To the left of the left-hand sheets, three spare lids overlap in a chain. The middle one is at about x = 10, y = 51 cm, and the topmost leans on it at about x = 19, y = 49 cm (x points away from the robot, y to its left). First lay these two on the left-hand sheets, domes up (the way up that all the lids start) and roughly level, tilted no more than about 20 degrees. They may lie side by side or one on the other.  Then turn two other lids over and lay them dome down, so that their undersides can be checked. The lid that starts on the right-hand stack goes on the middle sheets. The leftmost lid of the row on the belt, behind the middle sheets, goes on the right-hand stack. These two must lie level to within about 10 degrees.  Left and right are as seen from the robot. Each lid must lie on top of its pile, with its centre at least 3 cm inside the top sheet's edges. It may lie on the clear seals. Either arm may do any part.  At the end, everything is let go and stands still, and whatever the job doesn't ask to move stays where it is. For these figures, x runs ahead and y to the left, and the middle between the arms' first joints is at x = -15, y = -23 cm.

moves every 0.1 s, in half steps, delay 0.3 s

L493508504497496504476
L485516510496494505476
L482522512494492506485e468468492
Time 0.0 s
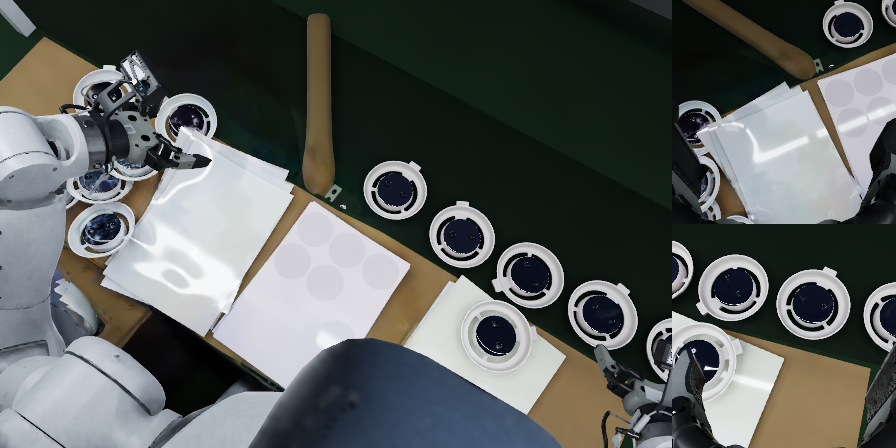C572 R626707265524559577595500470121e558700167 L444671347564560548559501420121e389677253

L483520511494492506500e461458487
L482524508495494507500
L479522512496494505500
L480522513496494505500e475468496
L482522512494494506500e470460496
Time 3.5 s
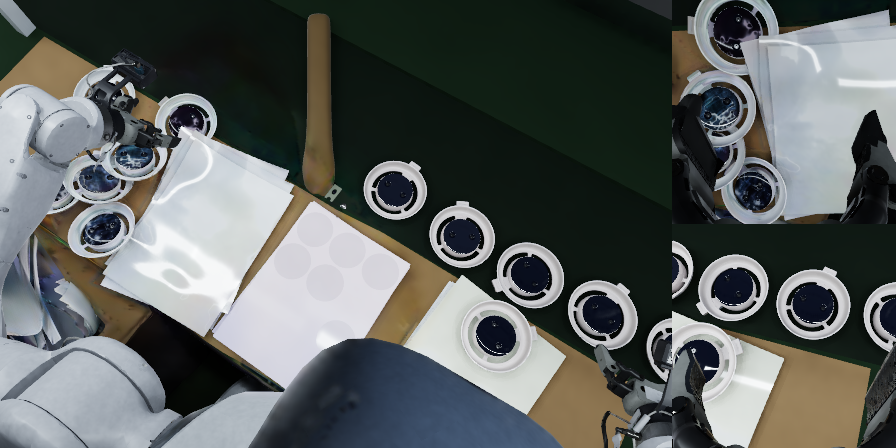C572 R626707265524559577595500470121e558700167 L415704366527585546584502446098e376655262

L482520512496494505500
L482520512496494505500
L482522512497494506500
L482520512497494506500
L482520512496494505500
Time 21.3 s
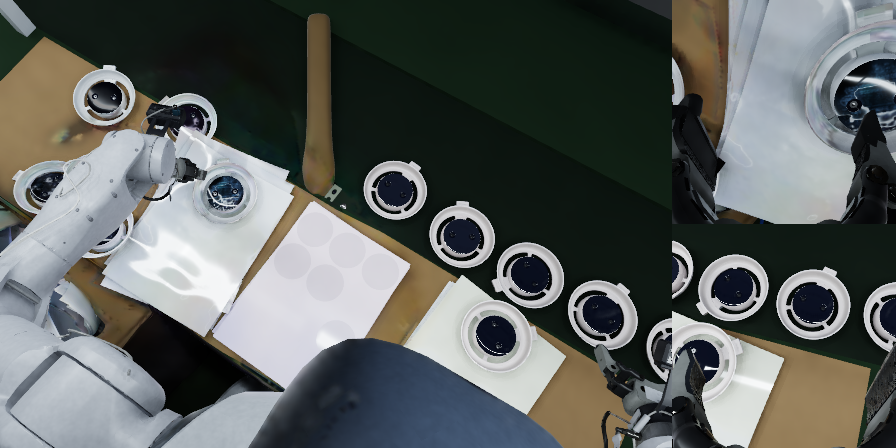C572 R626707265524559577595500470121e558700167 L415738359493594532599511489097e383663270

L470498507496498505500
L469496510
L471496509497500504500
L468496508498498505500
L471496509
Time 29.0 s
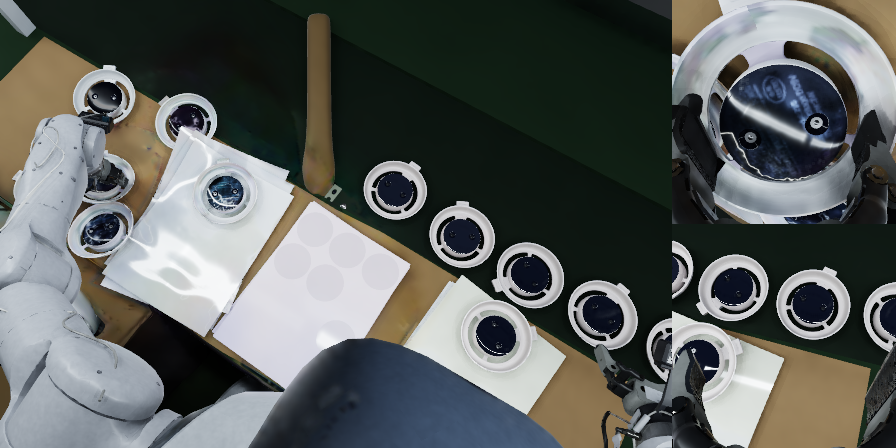C572 R626707264524560577595501470117e558700167 L364759362475596513596526491092e393664284

R482514508495500503500e505498493 L501498502500500500463
R475516509494500501500e504498491
R474518507491498500500
R482512505
R485510506496500502500 L501488502
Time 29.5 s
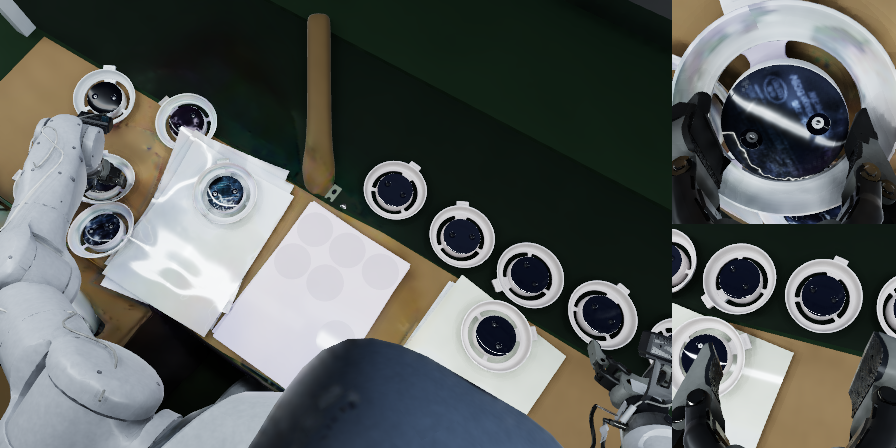C572 R622710266523564574595501470098e558700167 L363759362475596513596526491088e393664284

R482512508495500503500 L500478500
R474516510494500501500e510496492 L498474501
R476514511494500501500e510496490 L497476499
R484510504 L500484500
R490506503 L501482497
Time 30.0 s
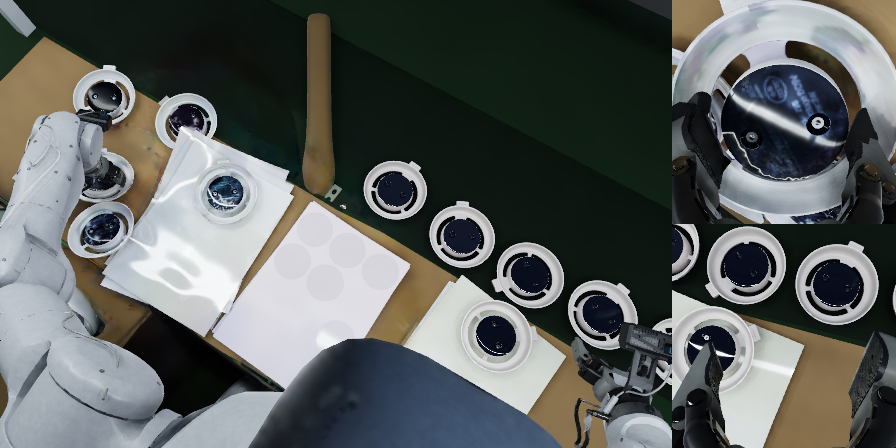C572 R617714268521568570595501470098e558700167 L364756362475596513596526491088e391662283

R490508503496500500500 L506476494503500496490
R487510505e512496493 L506470494
R485508506496500502500e514494492 L503472494
R486510503 L505472493502502499490
R487510505496498500500 L505472493
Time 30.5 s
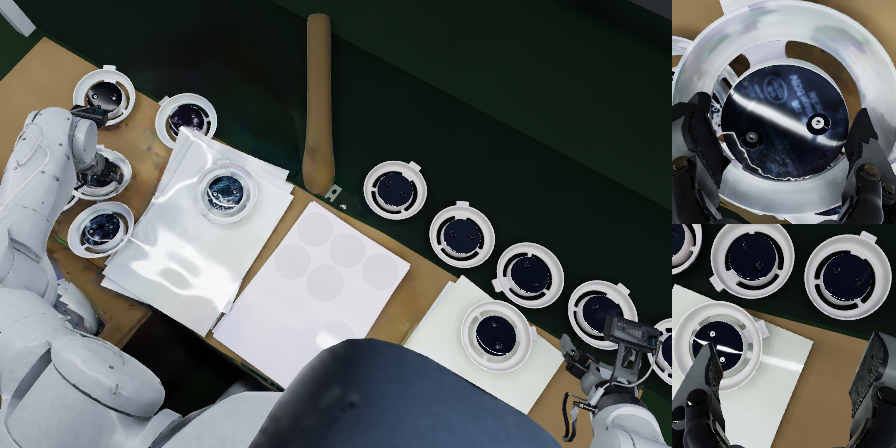C572 R613716269521571567595500470098e559699166 L365750361477596514597524492088e387659280

R487508505 L503472494502502499490
R489506504496500502500 L504476495
R489508504e515494494 L509484488504500498490
R488508507496500502500e518492492 L518490483
R488512502 L518492479504502498490
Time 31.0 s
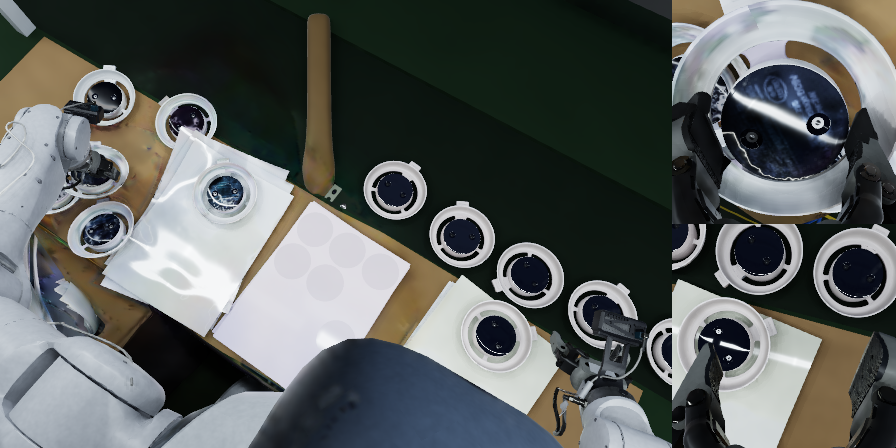C572 R610719270520573565596500471098e561699165 L366743360478596515597523491088e382654276

R489510504496498500500 L519492480503502496490
R489510504 L518492479503502496490
R489510504496500502500 L521492480
R487510505496500502500e517494498 L521494480503500496490
R489508504496500500500e520492496 L520494482504500495490
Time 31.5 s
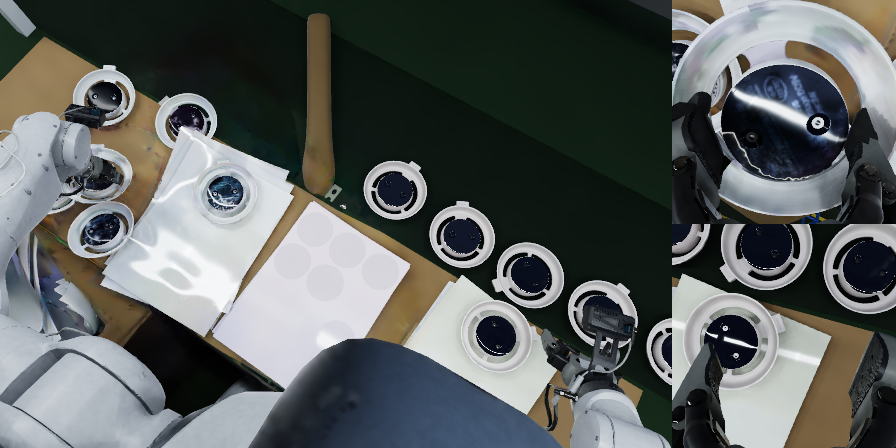C572 R607721271519575563596500471098e563698164 L371741356481596518597521491088e378651271

R490508503496500500500 L519496480
R489508504496500500500 L521498480504502498490
R489510504 L522498479503502496490
R487510505496500502500e515494499 L521500480503500496490
R487510505e520492498 L521498480504500498490
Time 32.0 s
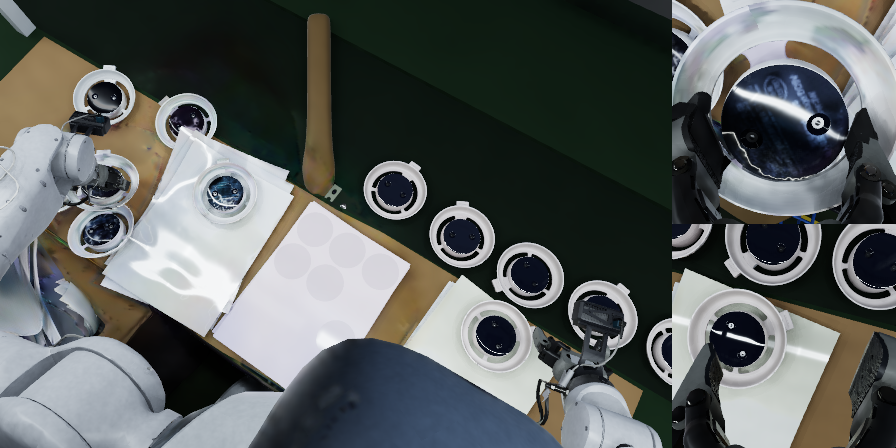C572 R605723272518577561596500471098e565697164 L375739352483596521598519492088e375651265

R489510504496498500500 L521498480505502497490
R489510504 L521500480
R491510505496500500500 L521500480503500496490
R489510504495500503500 L522500481
R487510505e519494501 L519500480503500496490
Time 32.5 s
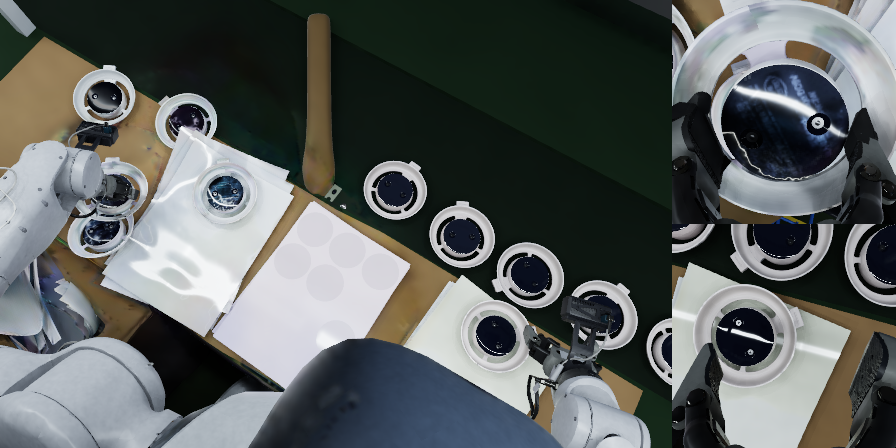C572 R601725273517579558596500471098e567697164 L381739347486596524598516491088e374652258

R489508506496500502500e522492499 L521500480504502495490e502514470
R492510502 L521500480
R491510505496500500500 L522500479504500498490
R489512504 L522500481505500497490
R487510505496500502500e515494503 L521502480
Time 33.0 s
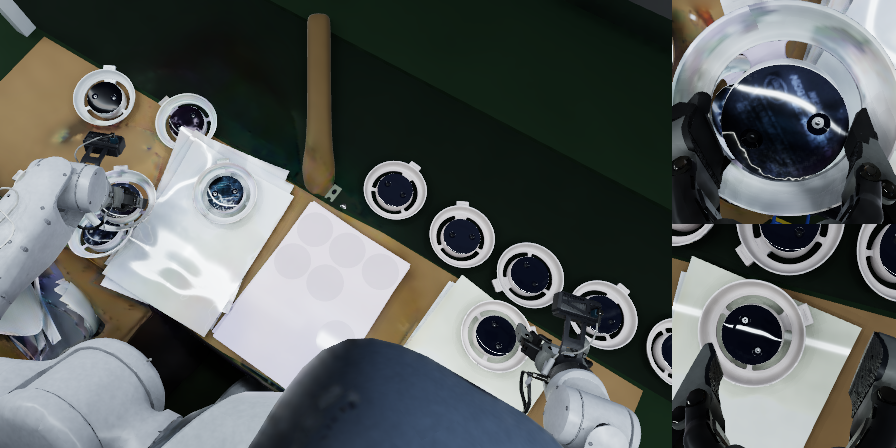C572 R598727274516582555596501471098e570696165 L387739341490596527599513491088e373655252

R487510505e520492503 L519502480503500496490
R493508504496498500500 L522500481504502495490
R490510503 L521502480
R490510503496500500500 L521502480504500498490
R489512504 L522504481503500496490
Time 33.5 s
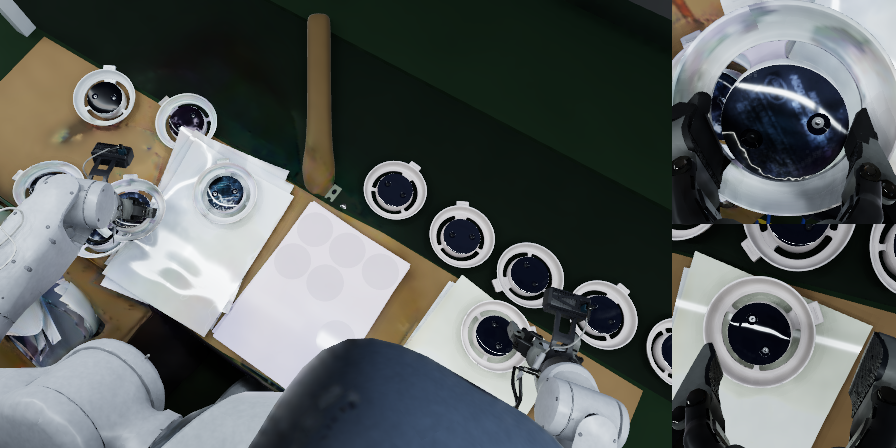C572 R595730275515584553596501471098e572695167 L393739336492595530599511491088e374656246

R488512507496500502500e518492504 L522504479503502496490
R489512506e523490504 L522504479503502496490
R495510503496500500500 L522504479503500496490
R492510502 L521504480504500498490
R490512503496500500500 L521506480504502498490
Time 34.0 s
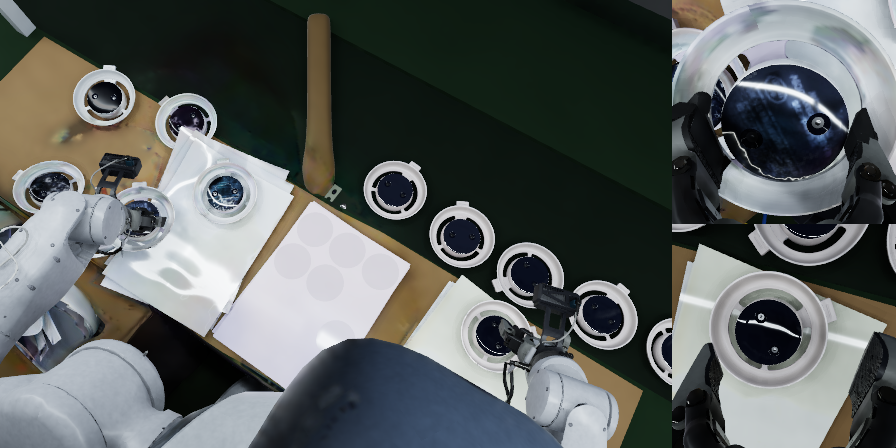C572 R593733276514585550596501471098e573695168 L398739331495595532599508490088e374657240

R490514503e515494506 L521508477503502496490
R491514505496500502500e517492506 L520508478503500496490
R496514502 L521508480503500496490
R495512503496500500500 L522510479503500496490
R492514502 L522510479503500496490
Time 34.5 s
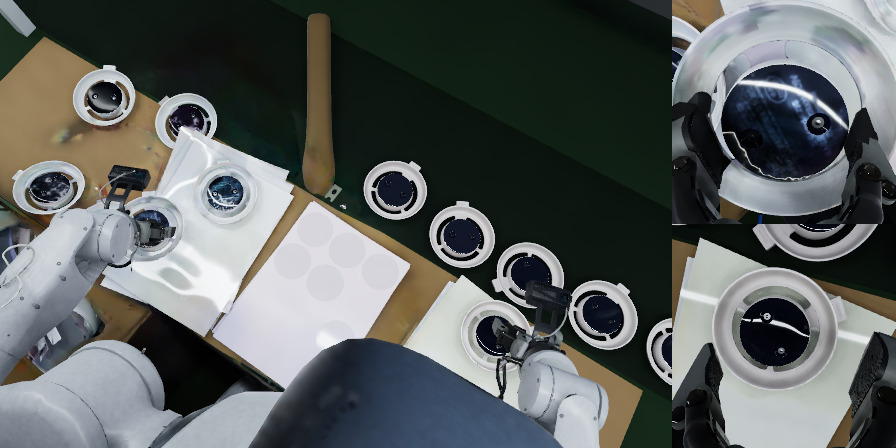C572 R590736277514587547596501471098e575694170 L404741326498594535599506489088e375658235

R490512503496500502500 L522508479503502496490
R492514502e517492506 L521508480504502498490
R495514503496500500500e520490507 L515516482504500498490
R502516499495498498500 L513524486
R500516500496500500500 L511526487501500497490
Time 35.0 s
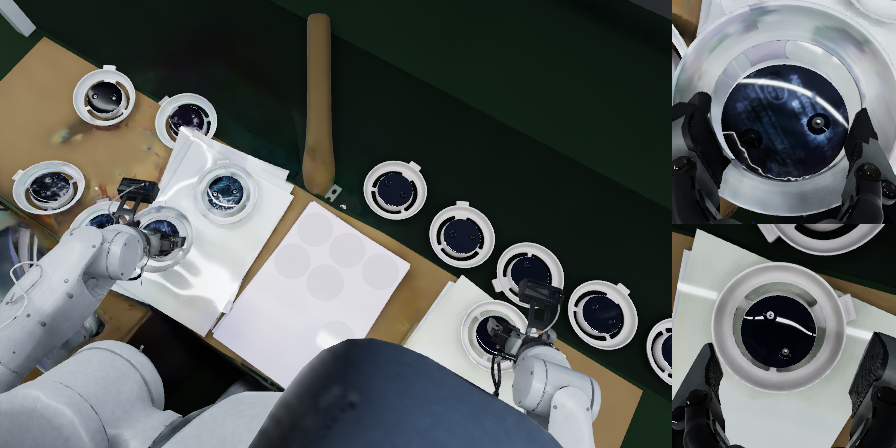C572 R589739277513589545596501471098e576694171 L409742322501593538599503489088e376659230

R498516501 L510524490
R496514502496500502500e513494507 L509522491502500499490
R498512501e517490506 L508520493504500498490e511514487
R504510500497500499500 L505520493
R502510499 L505518493
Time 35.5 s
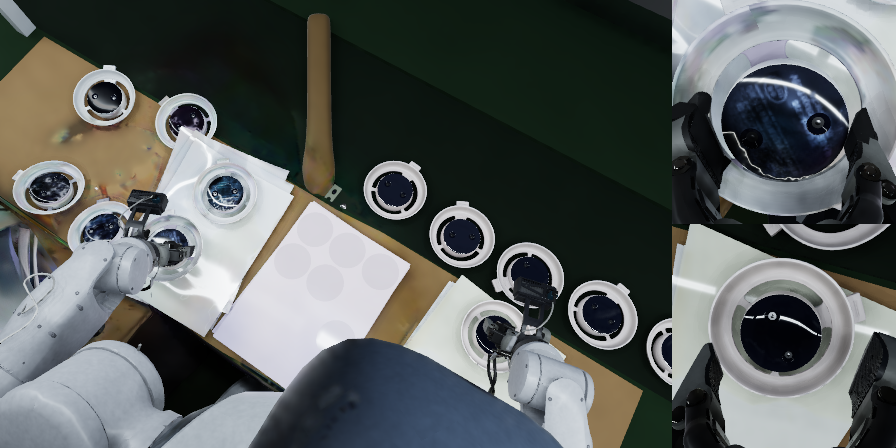C572 R588742277513590542596500471098e578693173 L412747319503592539599502489088e377660228

R500508500496500502500 L506516494
R498508501 L504514495501500497490
R498506501 L503510496
R496506502e515490503 L498510496
R496508502497498499500e518488504 L499510498
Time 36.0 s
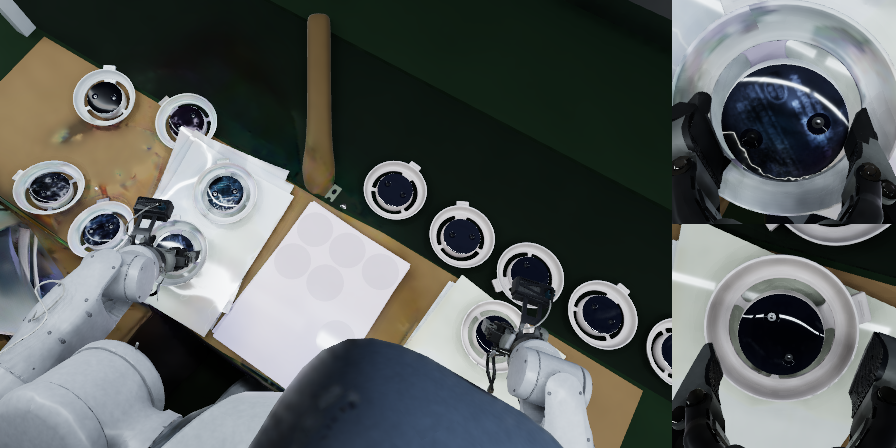C572 R588745277512591539596500471098e580692174 L414752317504591541599501488088e379663226

R504508498 L499512498
R504506498 L500512500
R504506498 L500512500
R502508499498500501500 L500510500
R500510500 L500510500
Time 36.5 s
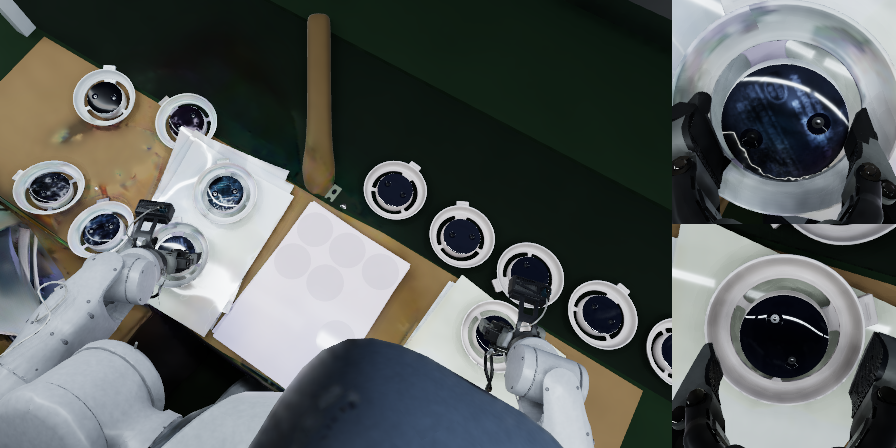C572 R587747277511592538596500472098e582691175 L414754317505591541599500488088e380663226

R498508501e513492507 L500512500
R498506501498500501500e515490506 L499512498
R505506497 L499512498
R502508499 L500512500
R500508500498500501500 L500510500
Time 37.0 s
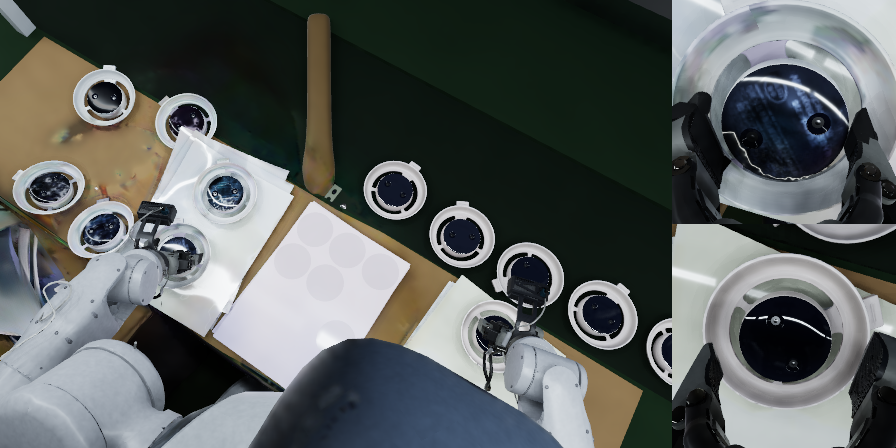C572 R587748278510592538596501472098e583690175 L415756317505591541599500488088e380664227

R500504500 L500506500
hold
hold
hold
R489504492 L499502498500500500514
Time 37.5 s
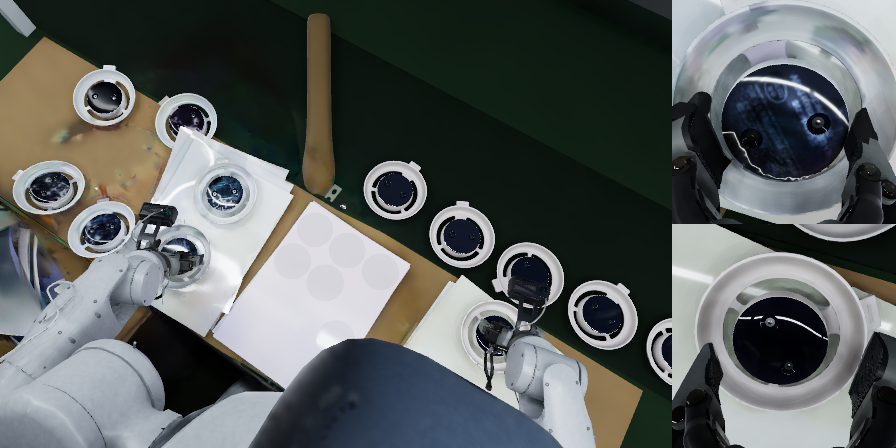C572 R588750277511592537596500472098e584690176 L415758317505591541599500488088e381665227

R481508483499500498500 L499500498500500500510
R487508484 L499500498500500500508
R496516493
R502524499
R501532497
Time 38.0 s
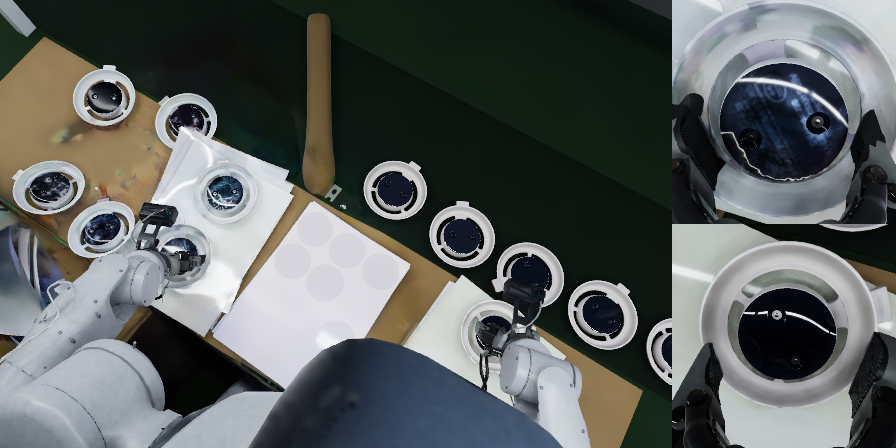C572 R586750276511593536596500472098e583690175 L415758317505591541599500488096e381665227

R499526498
R501518497 L500486500
R499514498e505498504 L498474501
R499514498e505498504 L501468502
R504512498 L501468502
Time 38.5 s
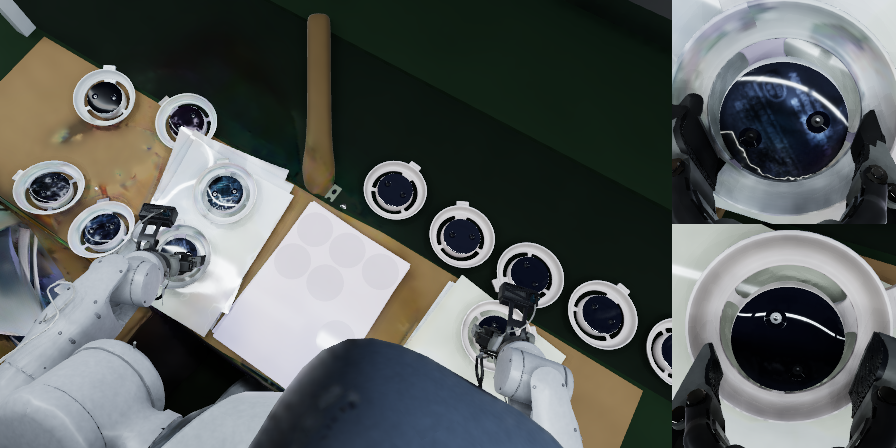C572 R586756275511593536596500472098e582691174 L414758317505591541599500488096e381665226

R504510500 L501470502
R503510501 L501472502
R500506500 L501474502
L501476502
L501480502
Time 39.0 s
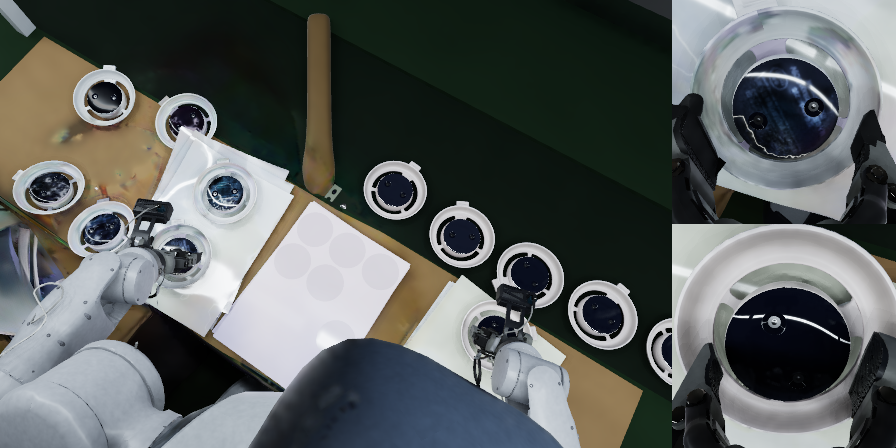C572 R586758275511593536596499472098e582691175 L414752317505591541599500488096e380662225

L501482502
L501482502
L501484502
L501486502
L501486502
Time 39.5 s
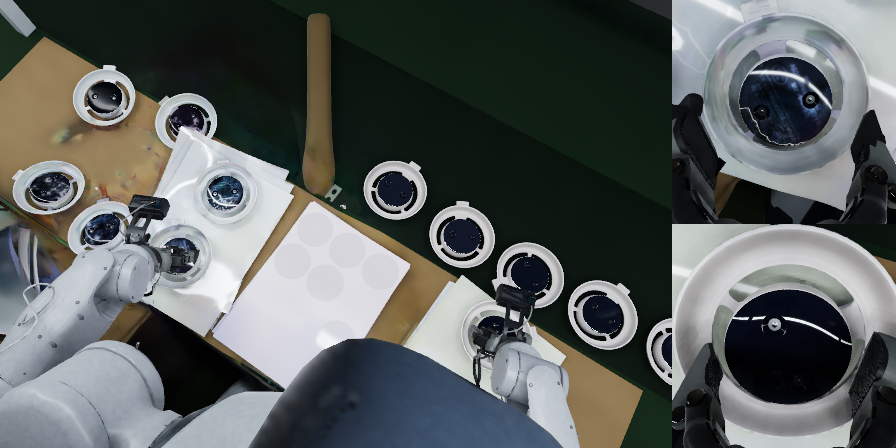C572 R586759275511593536596500472098e582691175 L414746317505591541599500488096e378660224

L501486502
L503488501
L503490501
L503488501
L500488500
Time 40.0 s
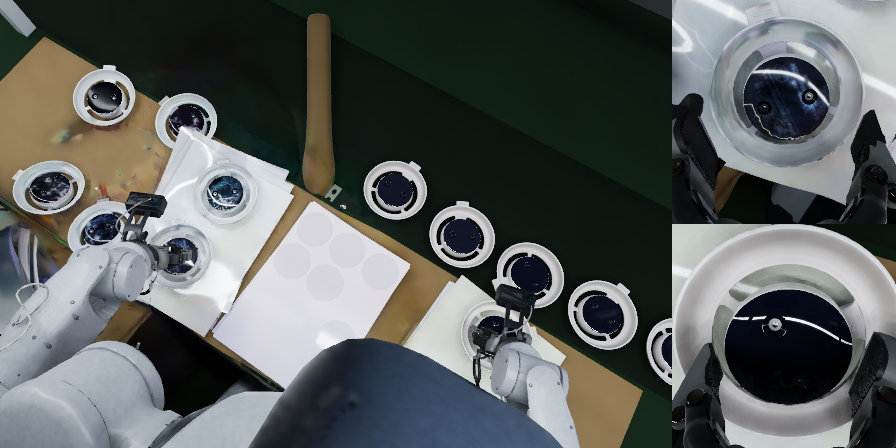C572 R586759275511593536596500472098e582691175 L414743317505591541599500488096e378659224

L501488502
L501488502
L503488501
L502488499
L502490499
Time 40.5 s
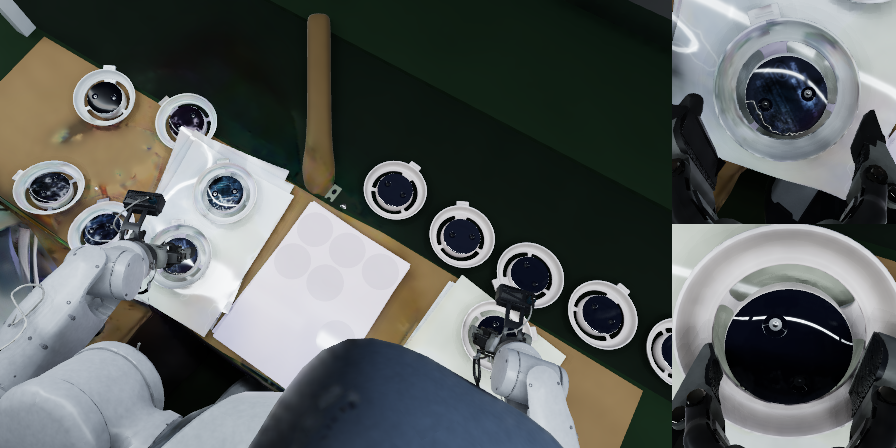C572 R585759275511593536596500472098e582691175 L414741317505591541599500488096e378658223

L501494502
hold
hold
hold
R500500500499500498460 L513496499495500496500
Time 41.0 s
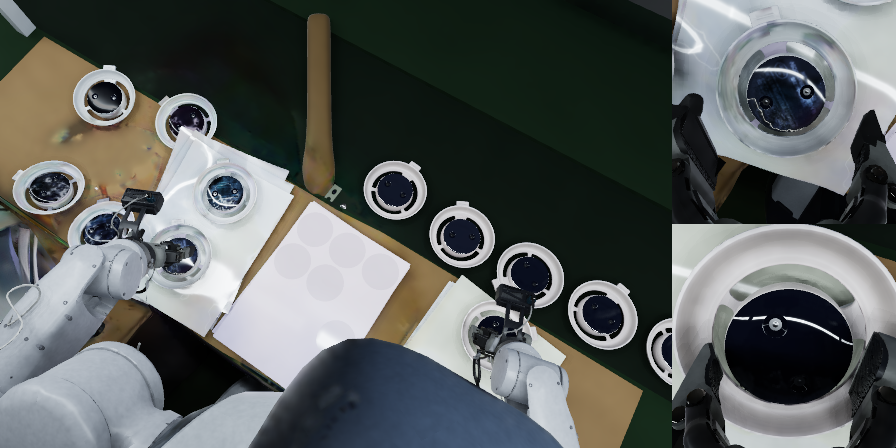C572 R585759275511593536596500472098e582691175 L414739317505591541599500488096e377657223

R500500500499500498460 L526494497491502491500
R501498502500500500464 L530492500492502489500
R501498502500500500464 L528492501492502490500
R501498502500500500464 L527492499493502492500
L529492498493502492500
L529492498492502490500
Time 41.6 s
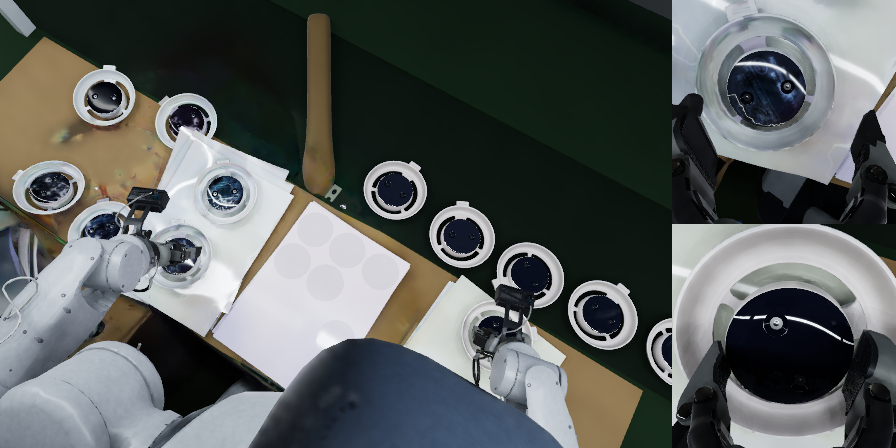C572 R586759275512593536596499472087e582691175 L419738316511593535599493488096e377658225

L531492499492502490500
L525494500493502492500
R498494501 L524494498493502492500
R498488501 L526496497492502493500
R501484502 L528496496491502491500
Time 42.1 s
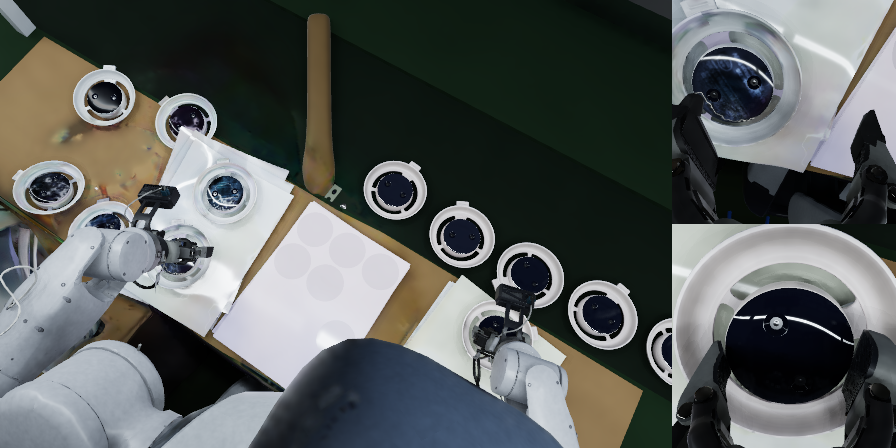C572 R586759275512593536596499472087e582691175 L426736315519594529598485487096e377660229

R503484501 L530494497492502490500
R504484500 L528494496493502492500
R503486501 L523496496493502492500
R503480501502502504490 L526496497492502493500
R503474501504500507490 L528496496492500493500
